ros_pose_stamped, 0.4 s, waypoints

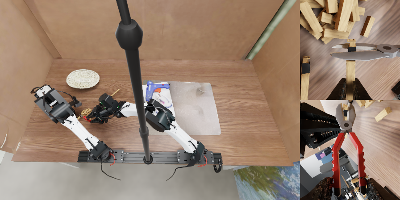R 197 359 95, -21 88 -43, -27 -47 -84, 35. L 214 473 48, -27 -39 -88, -48 -74 48, 7. Camera -173 -12 991, 49 2 -87, 1 -100 -1
right_pose: {position: {x: 0.1971, y: 0.3588, z: 0.0946}, orientation: {x: -0.843, y: 0.060, z: 0.163, w: 0.509}}
right_gripper: {position: 0.0347}
left_pose: {position: {x: 0.2138, y: 0.4729, z: 0.0483}, orientation: {x: 0.929, y: -0.276, z: -0.075, w: 0.235}}
left_gripper: {position: 0.0074}

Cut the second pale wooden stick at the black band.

right_pose: {position: {x: 0.1975, y: 0.3594, z: 0.0957}, orientation: {x: -0.842, y: 0.059, z: 0.162, w: 0.511}}
right_gripper: {position: 0.0551}
left_gripper: {position: 0.0000}
